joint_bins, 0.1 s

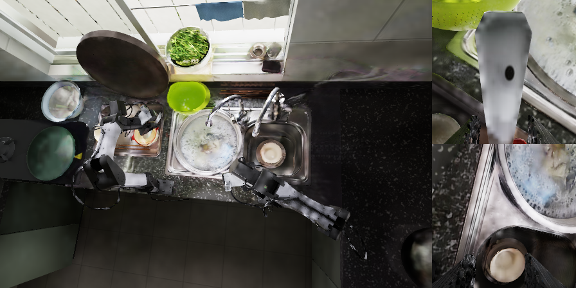R joints 65 49 54 -70 0 -43, 80 -139 170, 18 38 -91, 93 24 29, 36. L joints 17 87 58 -50 36 70, 305 300 104, 32 -52 -79, -84 -54 2, 36. Camera -6 -211 1155, 20 19 -96, 9 -98 -17

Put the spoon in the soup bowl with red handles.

128 128 128 128 128 128 99 129 126 133 118 128 129 97
